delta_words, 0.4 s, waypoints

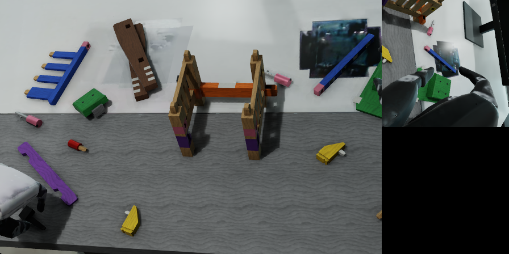R 152 537 493, -35 55 76, 25 -72 64, 35, tips 3 86 174, 5 144 186, -7 91 119, -28 92 121, -46 95 119. L -393 690 406, -3 100 2, 50 0 86, 24, tips 14 105 164, 16 153 170, 22 103 108, 41 105 108, 58 110 105. Camera 720, -15 77 62, 98 19 0

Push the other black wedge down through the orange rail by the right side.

R right 0 open 5t500500500i500499500 L right 2 down 23 near 4 tipaway 0 close 1t500500500i500500500
